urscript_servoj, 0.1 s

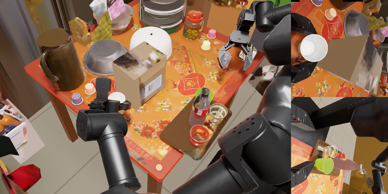R joints -52 -87 84 -98 -50 -34 83, 252 -261 139, -37 79 -49, 90 43 0, 87. L joints -39 53 -37 -100 34 45 -42, 542 169 89, 37 -62 -70, -85 -52 1, 71. Camera 37 586 921, 40 -48 -78, -76 -65 0
servoj([-0.9057, -1.5258, 1.4596, -1.7052, -0.8672, -0.6012, 1.4558]) # right
rq_move(50) # right
servoj([-0.6739, 0.9287, -0.6446, -1.7369, 0.5933, 0.7795, -0.7255]) # left
rq_move(88) # left

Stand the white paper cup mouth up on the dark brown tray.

rq_move(49) # right
servoj([-0.6177, 0.9647, -0.6253, -1.8054, 0.5704, 0.7321, -0.7899]) # left
rq_move(92) # left
